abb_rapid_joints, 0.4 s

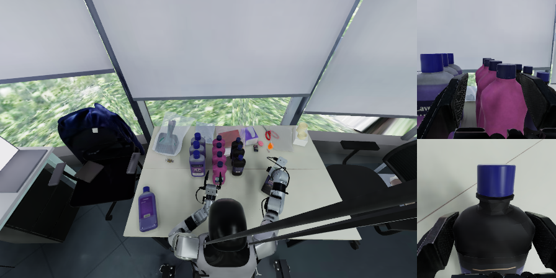R joints -67 -38 -16 47 44 63 -35, 400 -357 86, 47 -41 -78, -61 -79 4, 73. L joints -28 27 -43 -21 -16 -1 46, 333 25 213, 92 -18 35, -20 -98 0, 56. Camera -107 62 1010, 64 -1 -76, -3 -100 -1
T_ROB_R: MoveAbsJ [-67.3,-38.4,-15.6,47.2,43.7,63.4,-35.3], vmax, fine, tool0;
T_ROB_R: g_MoveTo 72.7;
T_ROB_L: MoveAbsJ [-28.1,26.6,-42.9,-21.3,-15.6,-0.9,45.9], vmax, fine, tool0;
T_ROB_L: g_MoveTo 56.0;

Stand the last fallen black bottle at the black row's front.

T_ROB_R: MoveAbsJ [-49.6,-32.3,-17.6,11.6,45.5,55.6,-42.2], vmax, fine, tool0;
T_ROB_R: g_MoveTo 68.9;
T_ROB_L: MoveAbsJ [-10.9,45.8,-16.7,-42.3,-46.6,19.2,46.0], vmax, fine, tool0;
T_ROB_L: g_MoveTo 57.4;
